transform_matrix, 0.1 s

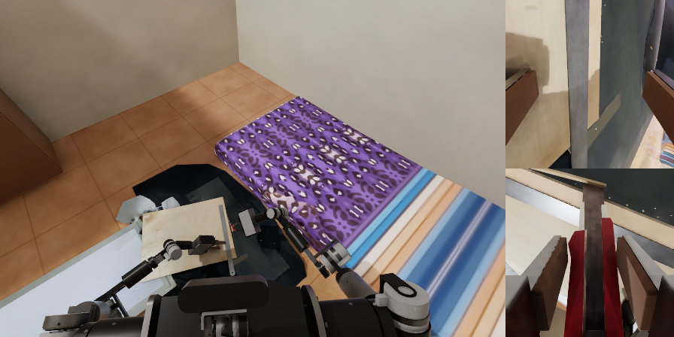R 537 30 75, 11 68 -72, -88 -28 -40, 27. L 449 114 53, 16 -78 -61, 11 -60 79, 58. Camera -41 -53 1352, 62 -3 -79, -7 -100 -2
right matrix: 0.471 -0.875 0.109 0.537 -0.675 -0.278 0.684 0.030 -0.568 -0.396 -0.722 0.075; gripper: 0.027
left matrix: 0.981 0.108 0.158 0.449 0.191 -0.597 -0.779 0.114 0.011 0.795 -0.607 0.053; gripper: 0.058

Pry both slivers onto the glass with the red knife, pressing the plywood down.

right matrix: 0.471 -0.875 0.110 0.537 -0.675 -0.278 0.684 0.031 -0.568 -0.396 -0.722 0.075; gripper: 0.000
left matrix: 0.982 0.108 0.154 0.448 0.188 -0.603 -0.775 0.115 0.009 0.790 -0.613 0.051; gripper: 0.060
